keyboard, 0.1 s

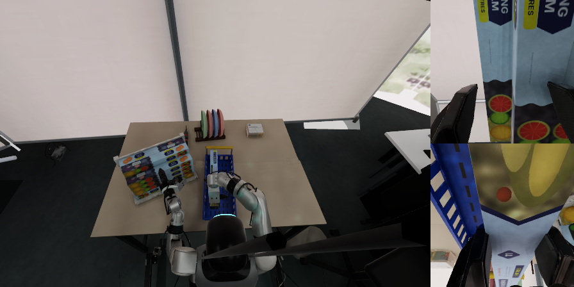R 7 864 424, 3 93 36, -100 3 -1, 33. L -245 823 456, -46 2 89, 0 100 -3, 61. Camera 1020, 1 79 62, 100 -2 0

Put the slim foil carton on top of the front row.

R> a1 r12 x10 L> d5 r3 s8 e3
